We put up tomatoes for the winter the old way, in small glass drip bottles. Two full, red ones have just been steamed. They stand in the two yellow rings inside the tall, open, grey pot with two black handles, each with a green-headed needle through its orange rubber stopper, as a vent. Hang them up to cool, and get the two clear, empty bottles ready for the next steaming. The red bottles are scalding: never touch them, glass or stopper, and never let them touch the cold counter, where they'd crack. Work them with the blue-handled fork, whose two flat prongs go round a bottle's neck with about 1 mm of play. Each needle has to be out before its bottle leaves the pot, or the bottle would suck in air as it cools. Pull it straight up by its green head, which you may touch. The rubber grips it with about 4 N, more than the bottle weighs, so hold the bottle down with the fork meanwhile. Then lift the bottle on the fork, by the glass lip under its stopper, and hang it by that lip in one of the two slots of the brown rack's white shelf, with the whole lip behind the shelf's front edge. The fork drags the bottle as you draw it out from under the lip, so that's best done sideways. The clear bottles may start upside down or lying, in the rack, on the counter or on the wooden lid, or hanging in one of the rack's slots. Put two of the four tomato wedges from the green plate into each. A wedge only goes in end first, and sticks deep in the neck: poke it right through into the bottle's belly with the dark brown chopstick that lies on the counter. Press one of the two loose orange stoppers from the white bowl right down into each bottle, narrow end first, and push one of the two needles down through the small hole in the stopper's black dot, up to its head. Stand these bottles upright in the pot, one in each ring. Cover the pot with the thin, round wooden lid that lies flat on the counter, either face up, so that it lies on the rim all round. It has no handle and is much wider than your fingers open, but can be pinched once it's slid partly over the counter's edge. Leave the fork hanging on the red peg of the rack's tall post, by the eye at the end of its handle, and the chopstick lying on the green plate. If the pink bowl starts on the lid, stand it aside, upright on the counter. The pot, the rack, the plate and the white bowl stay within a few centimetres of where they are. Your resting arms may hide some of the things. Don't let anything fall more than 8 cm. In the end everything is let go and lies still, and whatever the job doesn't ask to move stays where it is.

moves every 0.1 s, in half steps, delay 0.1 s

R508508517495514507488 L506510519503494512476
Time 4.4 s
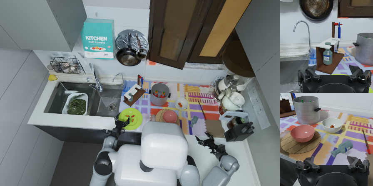C558 R631804336474559577594499533090e591783213 L475802378526527593596497473089e431782225

R518514532492528513488 L514520537507490523476
R509516545492530515492e533468476 L519514524515506555484e447510549
R504520550490532515500e621356405 L511506507519522586500e392482553
R494536535482528514500 L508502499520530598500
R494548533478532517500e650338458 L510500499520530596500
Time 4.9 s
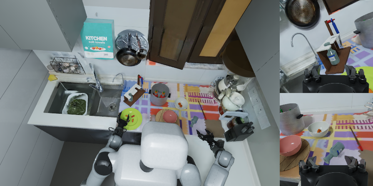C558 R636805347488559580599513506079e602773209 L476805383519526595577556470066e419782235

R492554535476534519500e629382504 L508500499520528596500
R493552539478534519500e605430536 L508500497520528596500e425468565
R491540543482530516500e577476555 L508502497520528596500e439468562
R494528547486528516500 L504504498519528594500
R498520553490528515500 L504504500520528596500
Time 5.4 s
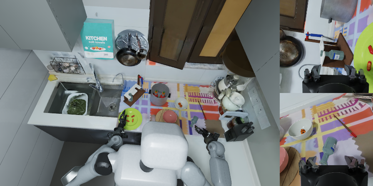C558 R637816356502571571592527471079e625757213 L476804383520524595494597476066e399773252

R501516556492530515500e541522574 L504504500520526598500e464474555
R501516554492530515500e554500576 L506504497520526596500e485488528
R502518550488528514500 L502506498520526596500
R502510532493516507500 L507516521512510569500
R498496520e535464520 L515526542507492539500e567580506
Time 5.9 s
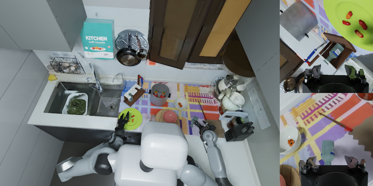C558 R638821367509577563578534447079e633760228 L476805384518524595420560500066e394771265

Re537444506 L524528549506486530500e589596505
R501504494 L518532550506484530500
R501504494 L518530552506486530500
Re519466504 L520532550504486532500
Re523458505 L520530552502484532500
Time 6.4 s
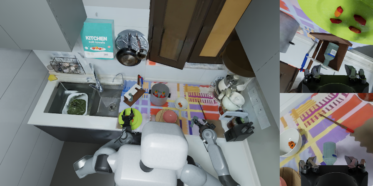C558 R638820368509577564577535446079e638754230 L481811397499521598407535491066e413788271

L522532550500486530500
L514520531500492518500
L509518525500492516500
Re513476505 L510518529500490518500
Re515472504 L516518530500492518500
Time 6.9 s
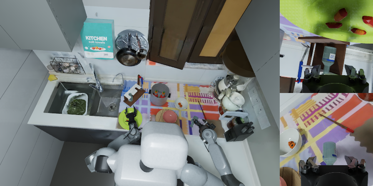C558 R638820368510577564577535446079e641750231 L485816406485519597403516482066e426795280

L508514519499496512500e513500543
L506512513499496510500e505496542
L506506515499496510500
L510508515499496508500
Re506486503 L505506511499496508500
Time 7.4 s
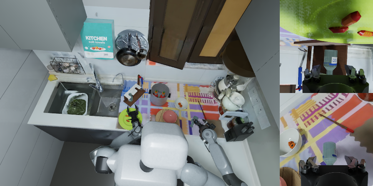C558 R638821368510577563578534447079e642747231 L487819411479518596403507477066e431796288

Re508484503 L503506510499496506500e505496528
L505506507500498504500e501494528
L505502509501498506500
L501506508499498506500
L505502507
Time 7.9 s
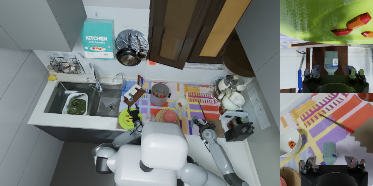C558 R638821368510577563578534447079e643745232 L487820413475517595403502475066e434796292

L502502504
hold
hold
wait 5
R502518514 L495486523500500502495
R504536530 L489472544500498502495
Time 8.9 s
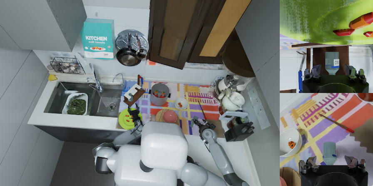C558 R638821369510577564577535447079e644745233 L488820414476517595403500475065e435796294

R504530520 L488476536
R504526520 L490492531
R503530526 L490506533e495490527
R504528520 L486500532e493490527
R504522518 L489500526
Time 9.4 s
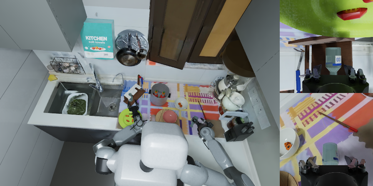C558 R639829374510577563577534447079e647743241 L485817424474517595403501474062e435795300

R504520518 L492506521
R504518516 L490506519
R504514514 L492502515
R503512510e493522505 L493502513
R501510508e492524499 L495502511
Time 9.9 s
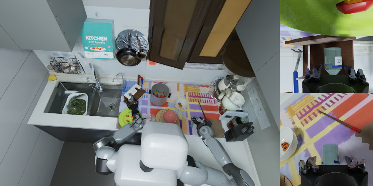C558 R639833378510577563578534447079e647745245 L484818428475517595403500474062e435794303

R498508504 L495502507
R500508504 L495502507e493494511
R502510504 L495500509e493494513
R500510504 L493498509
R500510504e487526495 L493502507
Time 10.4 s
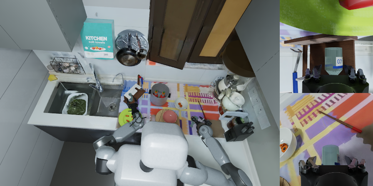C558 R639834379510577563577534447079e646749246 L484818430475517595403500474062e435793305

R500508502500500502460e489524495 L497502504500500502475
R500504502502502502460 L496502502500500502475
R500500500500502500469 L498502500500500500483
R500502498500500500488 L498502500500500500490
R498502500500500500489 L498502500500500500490
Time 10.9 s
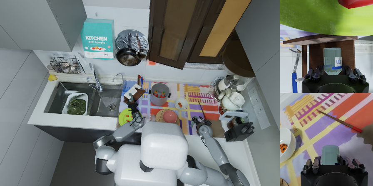C558 R639835380510577564577535447049e645751245 L483818431475516595403500474048e435793305

R500502500500500500489 L498502500500500500489
R500502498500500500489
hold
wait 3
R496472500498498500490 L503498494
R490444501498494500490 L511494489
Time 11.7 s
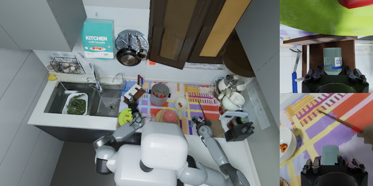C558 R639835379509577563577535446049e646749245 L483818430475516595403500474048e436793305

R469434510502486500490 L522494481
R449450508502482502490 L531492476
R462476505499452472490 L546490464
R488490503497424440490 L555486457
R502502496495416428490 L557472453502510498490
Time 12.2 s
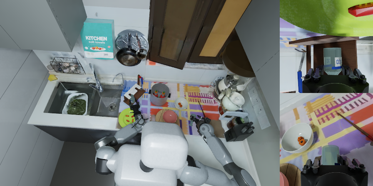C558 R632824381502576565596517477049e649739247 L491817423474517595403499474048e436794303

R499504494493416428490 L547456454504518500490
R499506494493448457490e515428539 L523464473504512500490
R500502496495448456490 L526484465504520500490
R502498502498424436490 L534498450506534499490
R502500498496416430490 L536506435506540501490
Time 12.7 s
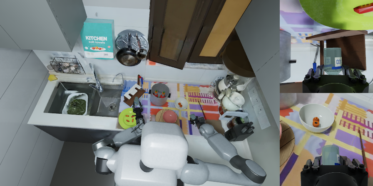C558 R632824381503577564584464540049e654723255 L500813413493514599400499494048e429792300

R500504496494416430490 L538502435506538501490e422464491
R502500500495416428490 L539500437504538500490e425458499
R502500500498416430490 L541500439502540502490
R502500500498416432490 L537498439502540502490
R506502497496418430490 L537500437502540500490
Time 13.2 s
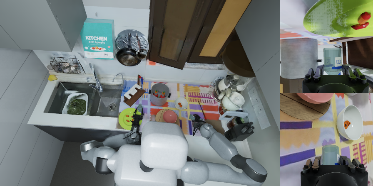C558 R631824381502577563495437577049e654721256 L510815398529511595405497530048e411783296

R506500499498418430490 L537502437500538500490
R502498504498418430490 L537502437500538502490
R504498502498418430490 L537500439500540500490e459456511
R502498502498416430490 L535498441498538500490e463456514
R504496503498418432490 L535498441498538502490
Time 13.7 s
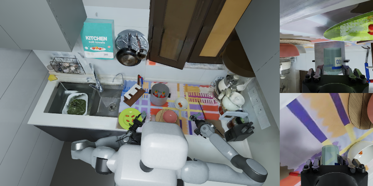C558 R631825380503577563407479530049e654720255 L520818380564514576424496565048e398772297

R504498503498418432490 L539498439496538500490
R475484507499446462490 L535500441496538500490
R447472508501476494490 L537498441496538498490
R429462515504482503490 L525518461496530498490
R431462514504482503490 L513536478498520500490
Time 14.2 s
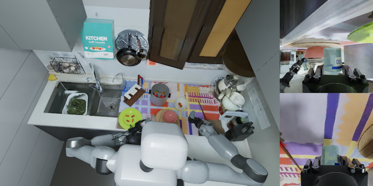C558 R623822380498577564400501495049e654720256 L528821366583517552447500585048e394766299

R431464512502482504490 L505526493498508500490
R431462514502482504490 L504504500
R431462516504480502490 L506492501
R431464514506480501490 L506492501
R429468513504482503490 L506490501
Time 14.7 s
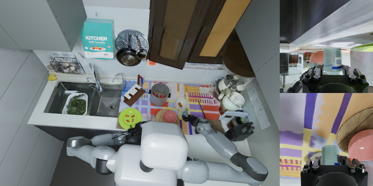C558 R606814382485576564402499479049e654718259 L528825366585519549450500586048e395766300

R427470513504482503490 L504490502
R425474513506480501490 L504490502
R425480511506480501490 L504490500
R424490507504482503490 L504490500
R422496505502482504490 L504492502
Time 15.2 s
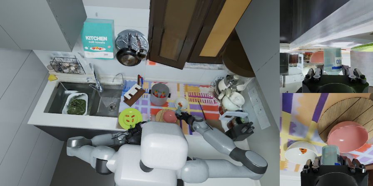C558 R588809385473572564407497464049e654713268 L528825366585518549450500587048e395766300

R422502503502480502490 L504492502
R422506505504480502490 L504492502
R424512503504480502490e488484566 L506490499
R426518503504480502490e486490566 L506490499
R426520507504482503490 L504492502
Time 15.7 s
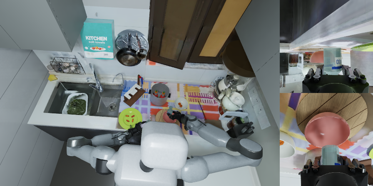C558 R570811386462569561414497449049e651708284 L529825365585518549450501587048e395766300

R428524505504482503490 L502494502
R428526505506482501490 L502494502
R428528505506482501490 L502494502
R426530505506482503490 L502494502
R428530507506482503490 L502496502
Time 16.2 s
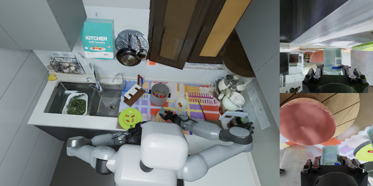C558 R552817388451564559422498437049e646708300 L529824365585518549450500587048e395766300

R428530505506482503490 L502496502
R428526505506482503490
R454516502502488502490 Le501506492
R460514503504490502490 Le501506490
R461512509506490503490 L502502496
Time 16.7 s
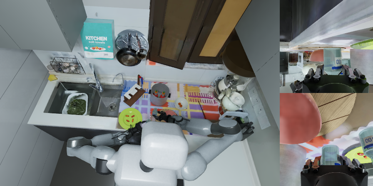C558 R539822389442560555430499428049e639712313 L529824366585517550450500586048e395767299

R458514505504490502490 L502502496
R470508504502494502490 L502502496
R478510505502496502490
R489516505504496502490
R490516503
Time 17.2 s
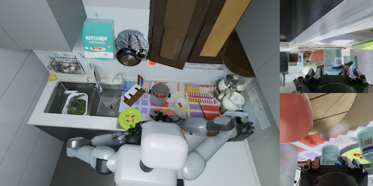C558 R533826389439558554434500425049e635715318 L529824366585517550450500586048e395767299

R492514501
R492508503
R495504505502498502490
R495504505
R495506505
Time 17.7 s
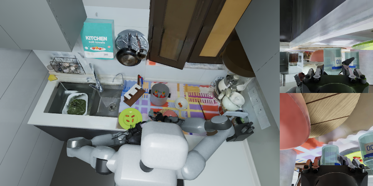C558 R532829389438558553435500424049e634717320 L529824366585518549450500586048e395767299

R492506503502498500490
R495502505
R497498504
R497496504
R497494504
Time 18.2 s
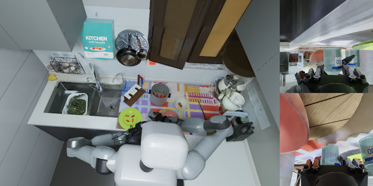C558 R531831389438558553436501423049e633718321 L529824366585518549450500586048e395767299

R497494504
R498494504
R498494504
R498494504
R498494504
R498494504
R498496504
R498498502
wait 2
R498504502498500498490 L500506502502500502490
R500510502 L500510502
R498510500498498498490 L496512502500500504490
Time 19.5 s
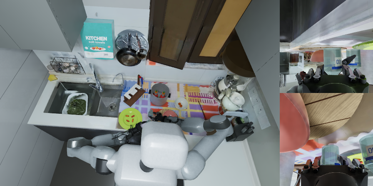C558 R531831390438558553436501423049e633718321 L529825366585518549450499587048e395767299

R500512498496500497490 L496512500
R500512498 L496510500
R498508502 L496510502
R500510502 L500510500
R500506500498500500530 L500508500500500502530
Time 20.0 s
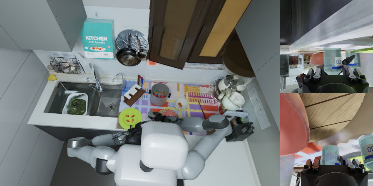C558 R531833390439560552436501423049e632718322 L529827366585519549450498587048e396768299

R500504498498500500530 L498506498500500502530
R500502500500500500523 L498504500500500502523
R502504500500500498507 L498504500500500500506
R502504500 L496504500
L496504500
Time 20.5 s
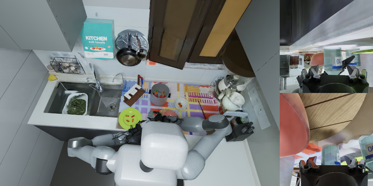C558 R531833390439560551436500423078e631718323 L529827366585518549451498587076e396768299

L498504500
L498504500
L498504500
L498504500
L498504500
L498504500
L498504500
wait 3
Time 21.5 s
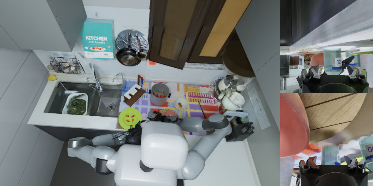C558 R531834390439560551436500423078e632717322 L529827366585519549451498587076e395767299

hold
R502472500 L496472498
R504444500 L494444497
R504412502 L494410499
R508396501 L496394497
R510400501502500502460 L486414500500504502460
R510410501502500500460 L476444503497506506460
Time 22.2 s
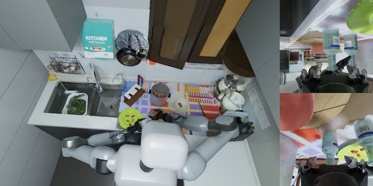C558 R532815389439561551436500423067e637708315 L526810365585521548451498587065e389758298

R510428499500502500467 L471462508497506508468
R527460487499504490486 L460478517498508514487
R547494470493506479495 L445494527494512521500
R554510461491506475500 L436500534495510523500
R554510461493506477500 L434504536495506523500
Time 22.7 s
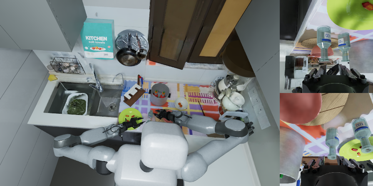C558 R542809384451572549434506425034e642700306 L514807369585536539459497591034e382745297

R554512461493506477500 L437516532493504523500
R552514462491508475500 L440520533493502523500
R552514463491508475500 L443528531491498523500
R550514462491506477500 L445534531491496523500
R550516460491506475500 L449540526489496522500
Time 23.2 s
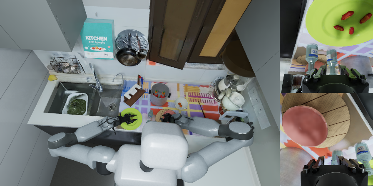C558 R557814374473585546431516429034e642696303 L499814376575557534461497592034e380739296

R550516462493506475500 L449542526489494522500
R525508477496502486500 L472524518493496513500
R520508479495500491500e485474512 L479518513495496509500e504512500
R526510479494502487500e480466519 L475524513493494511500e504514500
R526508481496502486500 L473528513493492511500
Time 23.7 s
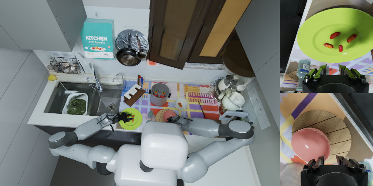C558 R567818367488590542431523431034e641691304 L490823380564570532457498590034e380739297

R514504486497500492500 L485516508495496507500
R505502491e485478512 L487512508497496504500
Re482476514 L487512510497496504500
L487512508497496504500
L491508507496496502500
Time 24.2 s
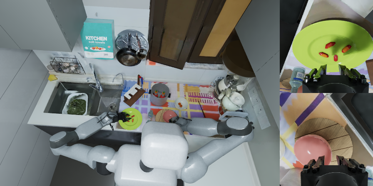C558 R569818365492591541432525431034e637687306 L486827382559574531453500588034e381741298

R496500498 L493506505
R496500498e489488509 L493506507498498502500
Re487484510 L493506505
L495504505498498502500
L494506503
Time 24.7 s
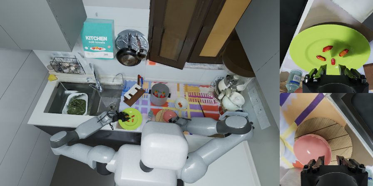C558 R569818365492591540432525431034e636685307 L484829383557576531451501587034e381741299

L498502504
hold
hold
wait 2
R497516508
R496530515
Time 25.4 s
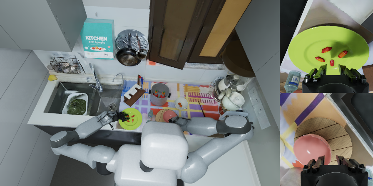C558 R568819366491591540432524431034e635685309 L483829383557576531451501587034e382741299

R497530512
R497524510
R497520512
R499518512
R499514510
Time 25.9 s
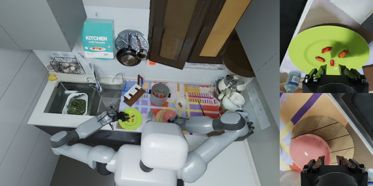C558 R567825368491591540432524431034e633688314 L484829383557576531451501587034e382741299

R499510508
R499508506
R499508506
R499508508
R499508510
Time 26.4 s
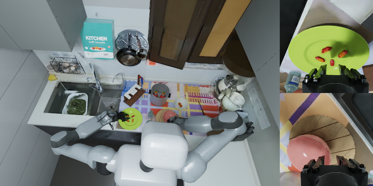C558 R567827369491591540432524431034e632689316 L484829383557576531451501587034e382741299

R499506508
R500502504502500498466
R500500504502500498466
R498500500500500500477
R498500500500500500494
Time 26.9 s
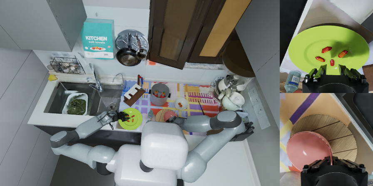C558 R567828370492591541432525431006e631690317 L484829383557576531451501587034e382742299

R498500502500500500494
R498500502500500500495
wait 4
R502474500500502500495 L511516507
R502446500500504500495 L524532511500498502500
R523442507502518502495 L526538513
R546454511504532502495 L523540509
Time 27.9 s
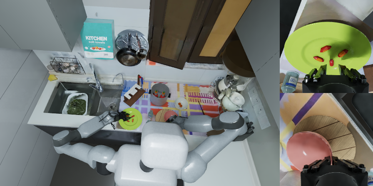C558 R569821370495591540428524435006e633688313 L488833385557576532451500587034e384745302

R565478506502538500495 L513532508
R569494504500538500495 L508524501
R575500503502538500495 L500514500498498500472
R575498507502538502495 L498508498498500500472
R575500503500538502495 L498504498500500500482
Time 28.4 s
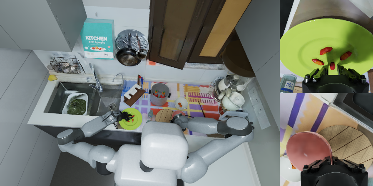C558 R586819370508591540411525463006e639688305 L490838387556576532450501587012e387749305

R577500507502540500495 L500504498500500500494
R577500505502540500495 L498504496498500502494
R575500505500538500495 L498504496498500502494
R575500507500538500495 L500504496
R573500507502536500495 L500504496
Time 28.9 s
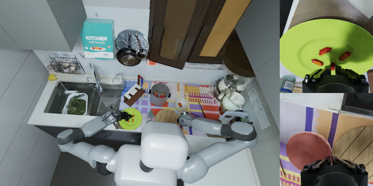C558 R605819371522591534403525495006e643690299 L490837387556577532450501587012e387749305

R547500504502522500495 L500504496
R541500503502520500495 L500504496
R543500503500522500495 L500504496
R543500503500520500495 L500504496
R533498504502516500495e509512489 L500504496
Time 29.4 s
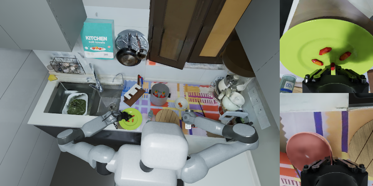C558 R616820372528591530404525515006e644692297 L490838387556577532450501587012e387749305

R521506504502512500495 L500502496
R512514503500508500495 L500502496
R510516499500506498495
R506512501
R504510500500504500495
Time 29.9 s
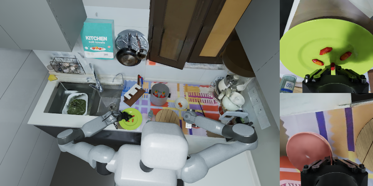C558 R619822372531591528406525522006e644694298 L490838387556577531450501587012e387749305

R506508501
R506508503
R506508501500504500495
R504506502 Le499490506
Le499490506
